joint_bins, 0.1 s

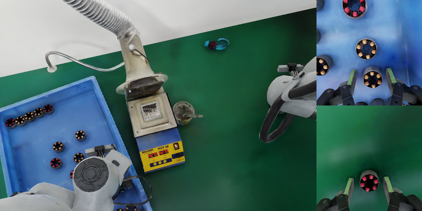R joints -14 29 -7 -126 13 163 -20, 540 -535 17, 14 -5 -99, -20 -98 2, 60. L joints -33 17 10 -150 10 174 -30, 425 123 16, 15 0 -99, -3 -100 -1, 60. Camera 184 39 893, 49 -14 -86, -28 -96 0

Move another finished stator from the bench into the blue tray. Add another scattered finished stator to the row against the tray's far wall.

128 128 128 128 128 128 128 169 128 128 128 128 128 128 128 171
